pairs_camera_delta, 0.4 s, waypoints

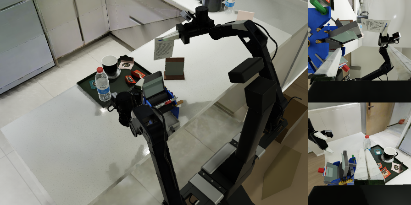R 51 -295 1322, -96 26 -12, -27 -69 67, 1. L -54 -49 1235, 27 -63 73, 5 -75 -66, 98. Camera 1148, 0 -66 -75

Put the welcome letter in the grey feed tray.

R: position x=-55 y=+50 z=-117 rotation rx=+2.3 ry=-10.2 rz=-9.4 grip=-1 | L: position x=+0 y=+0 z=+0 grip=+1
